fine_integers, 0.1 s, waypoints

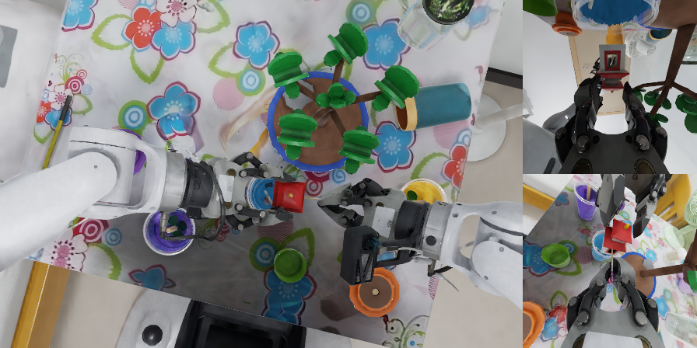R 311 -32 126, 2 89 -45, 90 18 40, 2. L 305 25 164, 11 -92 -38, 99 12 -1, 36. Camera 281 65 849, 6 0 -100, 24 -97 2
31131,-3211,12565,-12239,-19430,-12115,221,30458,2463,16444,13746,15625,-9319,3622

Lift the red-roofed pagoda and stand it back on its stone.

31530,-6599,12934,-12196,-19347,-12087,0,30496,2451,16479,13744,15619,-9332,2510
